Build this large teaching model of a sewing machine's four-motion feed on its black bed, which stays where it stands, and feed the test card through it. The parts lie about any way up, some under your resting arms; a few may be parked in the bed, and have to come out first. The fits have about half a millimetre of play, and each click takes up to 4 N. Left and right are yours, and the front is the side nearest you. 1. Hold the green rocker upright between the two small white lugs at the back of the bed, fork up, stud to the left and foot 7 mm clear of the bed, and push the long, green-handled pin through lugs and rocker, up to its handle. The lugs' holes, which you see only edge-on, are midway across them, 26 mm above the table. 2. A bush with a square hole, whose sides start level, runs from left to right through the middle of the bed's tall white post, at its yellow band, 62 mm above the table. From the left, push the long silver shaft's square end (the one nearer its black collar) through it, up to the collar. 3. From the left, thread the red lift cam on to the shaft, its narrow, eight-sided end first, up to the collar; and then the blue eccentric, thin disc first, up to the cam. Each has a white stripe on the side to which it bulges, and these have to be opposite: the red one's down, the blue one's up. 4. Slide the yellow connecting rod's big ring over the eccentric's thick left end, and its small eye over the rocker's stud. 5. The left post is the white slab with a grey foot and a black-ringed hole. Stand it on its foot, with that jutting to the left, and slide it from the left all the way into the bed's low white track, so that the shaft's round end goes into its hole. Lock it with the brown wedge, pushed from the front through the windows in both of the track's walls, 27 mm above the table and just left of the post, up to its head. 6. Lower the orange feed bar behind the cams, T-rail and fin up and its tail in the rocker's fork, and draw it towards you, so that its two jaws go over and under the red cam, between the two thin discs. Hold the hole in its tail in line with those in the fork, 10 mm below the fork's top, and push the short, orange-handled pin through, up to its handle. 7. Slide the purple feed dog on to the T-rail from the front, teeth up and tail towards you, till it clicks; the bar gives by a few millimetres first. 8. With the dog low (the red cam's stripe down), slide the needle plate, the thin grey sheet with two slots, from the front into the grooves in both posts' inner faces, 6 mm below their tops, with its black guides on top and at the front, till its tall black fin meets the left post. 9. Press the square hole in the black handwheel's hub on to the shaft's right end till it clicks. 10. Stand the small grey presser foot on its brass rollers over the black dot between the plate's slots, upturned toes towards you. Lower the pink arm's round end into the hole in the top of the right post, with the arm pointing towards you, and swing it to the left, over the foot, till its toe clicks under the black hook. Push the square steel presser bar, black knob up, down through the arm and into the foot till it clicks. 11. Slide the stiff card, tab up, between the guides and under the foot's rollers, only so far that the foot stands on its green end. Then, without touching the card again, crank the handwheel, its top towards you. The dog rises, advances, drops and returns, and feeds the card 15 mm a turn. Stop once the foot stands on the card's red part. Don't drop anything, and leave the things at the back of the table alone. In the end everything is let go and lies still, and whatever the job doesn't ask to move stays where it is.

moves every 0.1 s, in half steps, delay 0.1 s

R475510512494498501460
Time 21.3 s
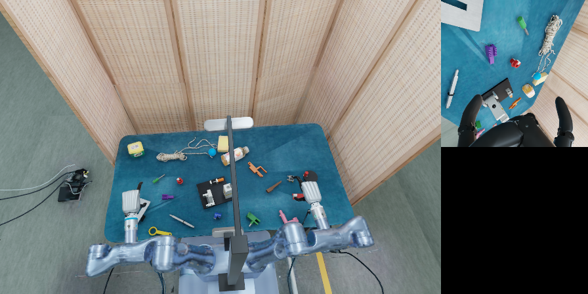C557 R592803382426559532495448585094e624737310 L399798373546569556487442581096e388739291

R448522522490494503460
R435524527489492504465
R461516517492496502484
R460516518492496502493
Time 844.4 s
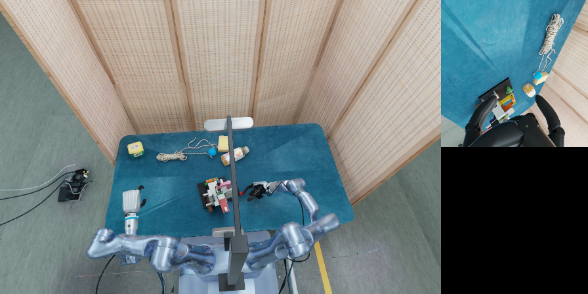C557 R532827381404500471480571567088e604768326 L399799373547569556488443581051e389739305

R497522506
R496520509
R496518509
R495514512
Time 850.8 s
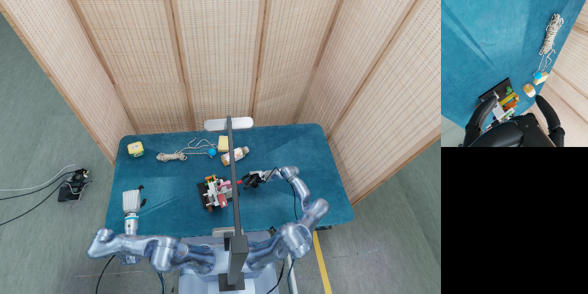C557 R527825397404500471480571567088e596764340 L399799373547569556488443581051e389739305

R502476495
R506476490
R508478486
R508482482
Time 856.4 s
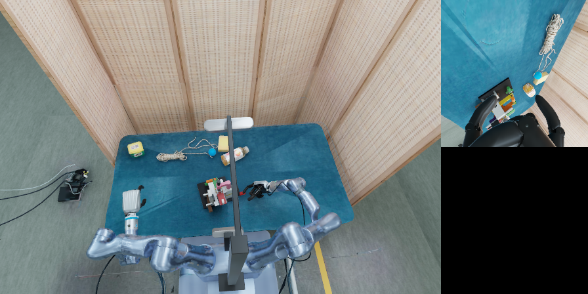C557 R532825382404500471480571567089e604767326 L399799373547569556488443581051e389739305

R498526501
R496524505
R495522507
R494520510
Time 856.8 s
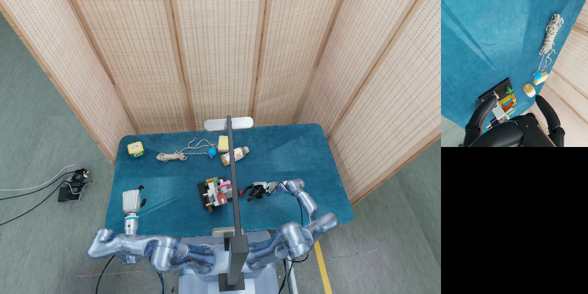C557 R532830383404500471480571567089e602769327 L399799373547569556488443581051e389739305

R494518510
R495514512
R493512513
R492510518
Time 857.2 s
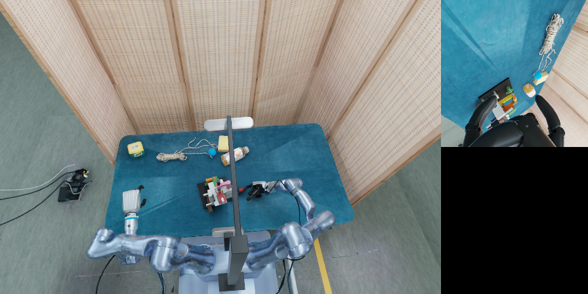C557 R531832385404500471480571567089e600770329 L399799373547569556488443581051e389739305

R490508519
R487502526
R486498528
R485490531
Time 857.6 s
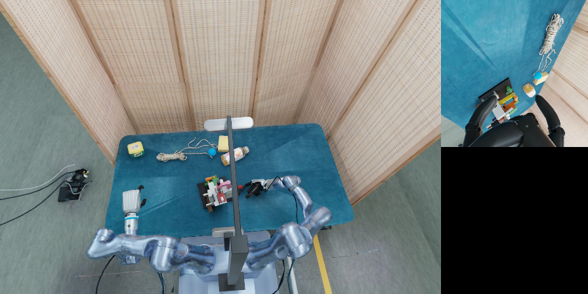C557 R530834389404501471480572567089e597769333 L399799373547569556488443581051e389739305

R483484532
R488486520
R493480516
R494474517
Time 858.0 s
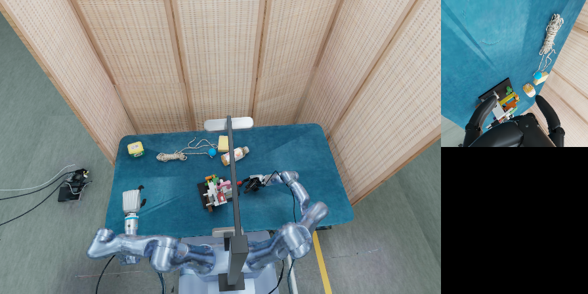C557 R528831395404500471480572567089e595767338 L399799373547569556488443581051e389739305

R493464516
R496462509
R499478503
R500494500
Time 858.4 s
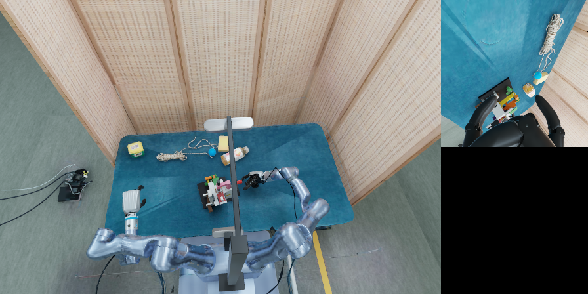C557 R527824397404500471480571567089e595765340 L399799373547569556488443581051e389739305

hold
hold
hold
R500490496
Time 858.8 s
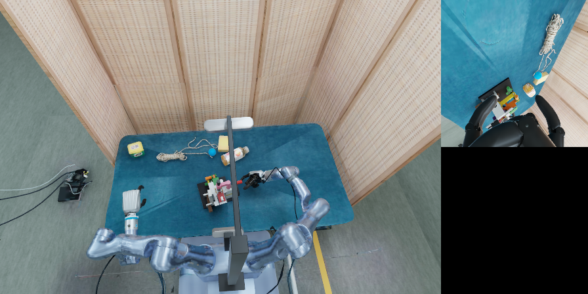C557 R527824397404500471480571567089e596764340 L399799373547569556488443581051e389739305

R501478493
R506476490
R508478486
R509482483
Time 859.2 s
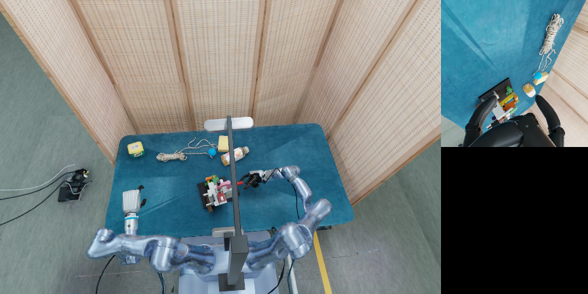C557 R527820395404500471480571567089e598763339 L399799373547569556488443581051e389739305

R510484481
R511490478
R510494476
R511498474
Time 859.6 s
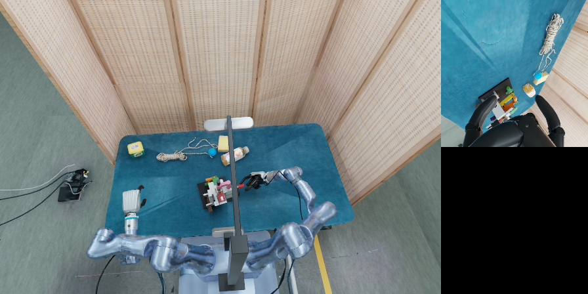C557 R528817391404500471479571567089e602763336 L399799373547569556488443581051e389739305

R512502473
R513508474
R511512475
R508516477
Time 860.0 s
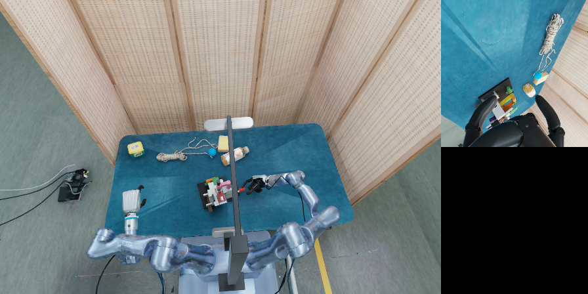C557 R530817386404500471480571567089e604764331 L399799373547569556488443581051e389739305

R506520478
R505524481
R506526485
R501526490
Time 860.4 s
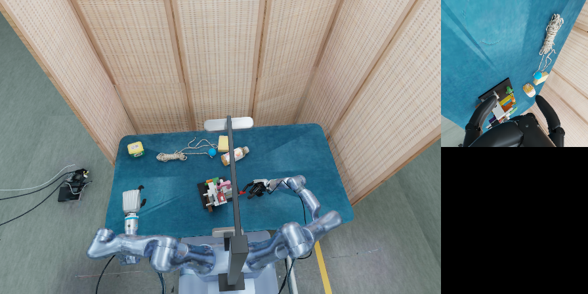C557 R532821382404500471480571567089e605766327 L399799373547569556488443581051e389739305

R502528495
R501528497
R498528501
R498526505
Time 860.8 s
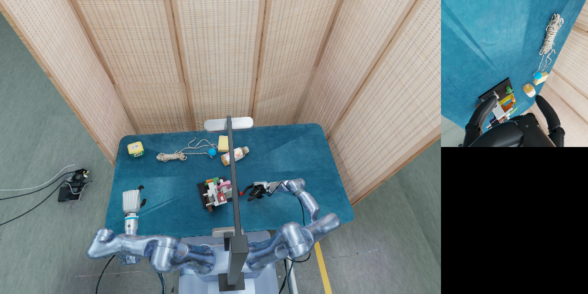C557 R532826381404500471480571567089e604768326 L399799373547569556488443581051e389739305

R498522508
R496520509
R495518512
R493516513
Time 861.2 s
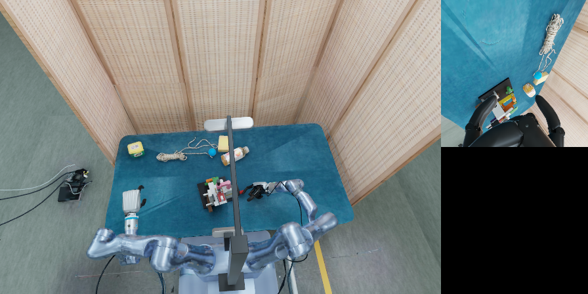C557 R532830383404500471480571567089e602769327 L399799373547569556488443581051e389739305

R493514516
R491510517
R492508518
R490504524
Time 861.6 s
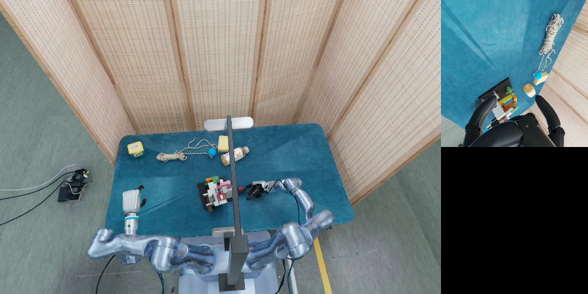C557 R531833386404501471480572567089e600770330 L399799373547569556488443581051e389739305

R488500527
R485492531
R484488534
R484480534
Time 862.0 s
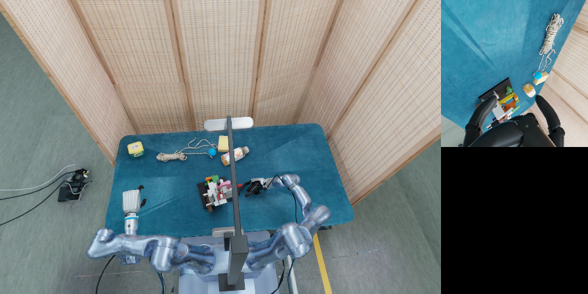C557 R529833391404501471480572567089e597769335 L399799373547569556488443581051e389739305

R487472530
R492464523
R494462515
R497464506
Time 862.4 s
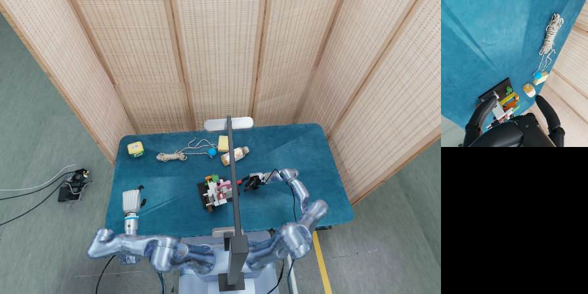C557 R527827397404500471480572567089e595766339 L399799373547569556488443581051e389739305

R498466501
R503470494
R506472490
R508478486
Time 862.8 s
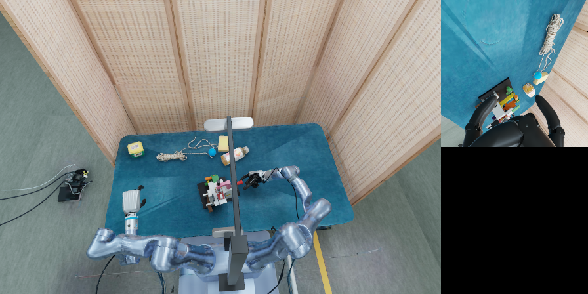C557 R527821396404500471480572567089e597763340 L399799373547569556488443581051e389739305

R509482483
R508490489
R503498498
hold
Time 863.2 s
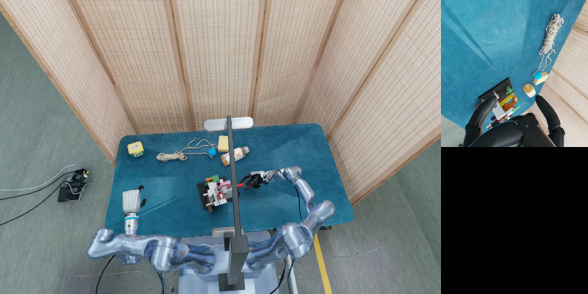C557 R528818393404500471480571567089e600763338 L399799373547569556488443581051e389739305

hold
R515504510
R530508520
R549504523
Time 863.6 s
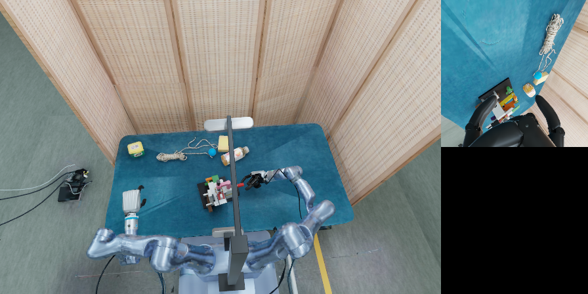C557 R530819394404500470480571567089e600762338 L399799373547569556488443581051e389739305

R560498522
R560490510515502494500
R554484498528502489500
R556486490533502486500
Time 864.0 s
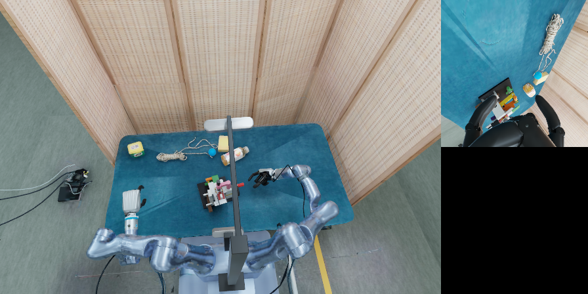C557 R541818397405505471481567572089e604761335 L399799373547569556488443581051e389739305

R558490489534504483500
R552488487535504485500
R551488485535504485500
R552488487535504485500
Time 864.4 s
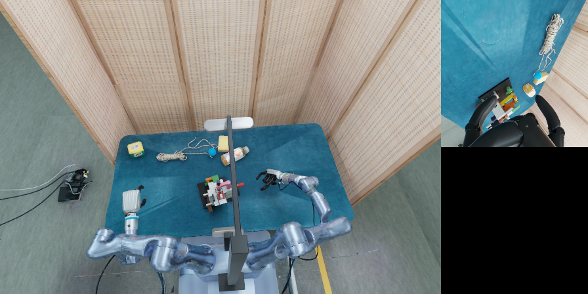C557 R551815394405522475489549587089e612762319 L399799373547569556488443581051e389739305

R551486488535504485500
R551486488535504485500
R548486487535504485500
R549484489534504488500
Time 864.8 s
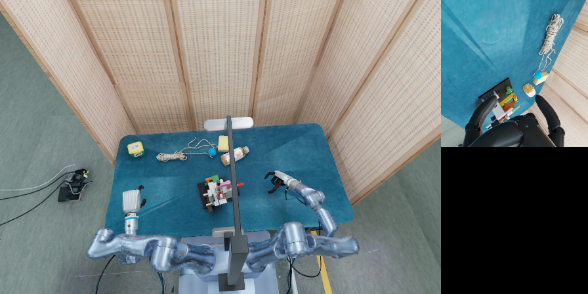C557 R561812391409537484494526596089e614764301 L399799373547569556488443581051e389739305

R548484487534504488500
R547484485534504488500
R544484485534504488500
R544484485534506490500
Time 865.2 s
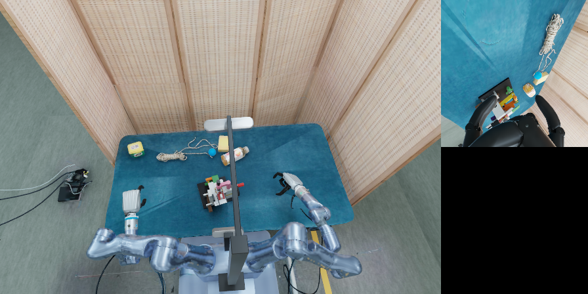C557 R572809388414552498496498600089e611763283 L399799373547569556488443581051e389739305

R538486486528504493500
R530488492518506499500
R528482493523508501500e410574454
R539482488531506494500
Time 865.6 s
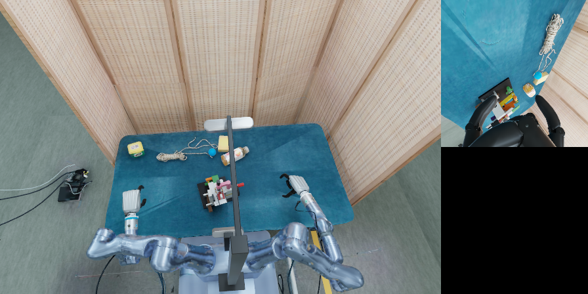C557 R579807386420560509495479598089e603765273 L399799373547569556488443581051e389739305

R538482486531506499500
R531482490527504499500
R523484492522502499500e462520498
R513490495512500500500e493500495
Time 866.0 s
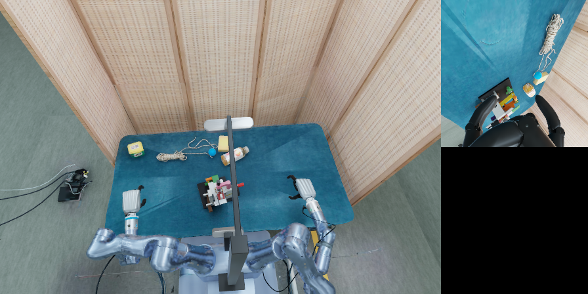C557 R587805384424561523496460592089e587777269 L399799373547569556488443581051e389739305

R511492496510502501500
R511496496511500496500
R513494495511502499500e496500497
R511494496510502497500e506494494
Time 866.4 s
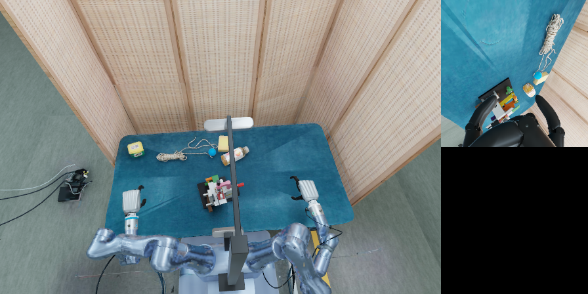C557 R589804383425560527496455589089e585778269 L399799373547569556488443581051e389739305

R513496495508500498500
R513496495508500498500
R510494497508500498500
R502496499
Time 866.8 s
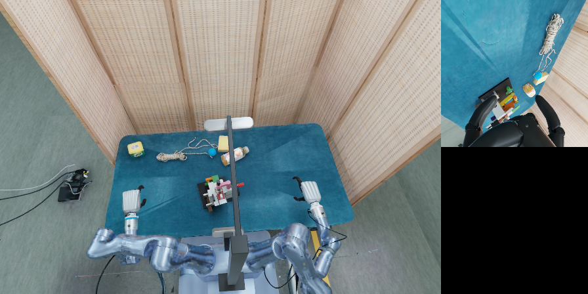C557 R592803382426560531495449586089e585778269 L399799373547569556488443581051e389739305

Re507494496
Re509492495
hold
hold
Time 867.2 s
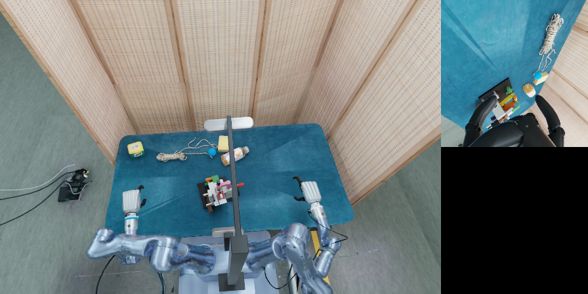C557 R591803382426560531495448586089e585777269 L399799373547569556488443581051e389739305

hold
hold
hold
hold
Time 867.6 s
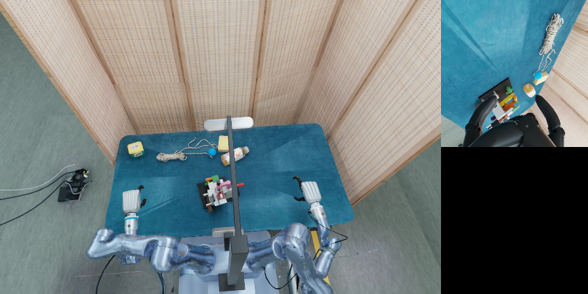C557 R592803382426560531495449586089e585777269 L399799373547569556488443581051e389739305

hold
hold
hold
hold
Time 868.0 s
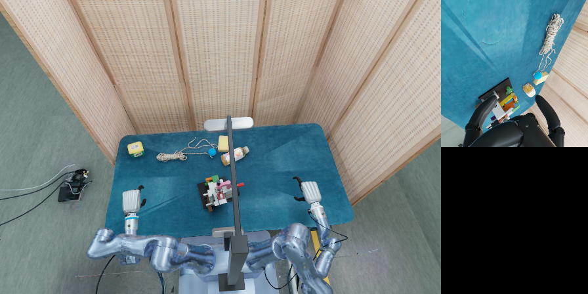C557 R592803382426560531495449586089e585777269 L399799373547569556488443581051e389739305

hold
hold
hold
hold
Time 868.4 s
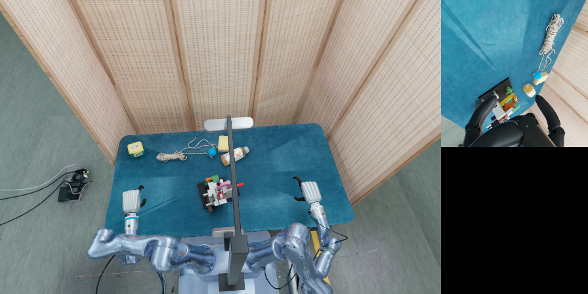C557 R592803382426560531495449586089e585777269 L399799373547569556488443581051e389739305

done
